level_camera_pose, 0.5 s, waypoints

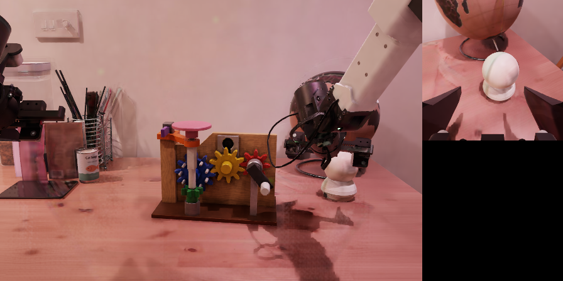R 259 231 803, 36 50 79, 91 1 -42, 86. L -288 135 582, 1 57 82, -100 0 2, 30. Camera 350, 0 23 97, 100 0 0
R565558451536550579591501458086 L428534396501557582400500502030

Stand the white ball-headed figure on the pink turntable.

R569561454542550576587500451088
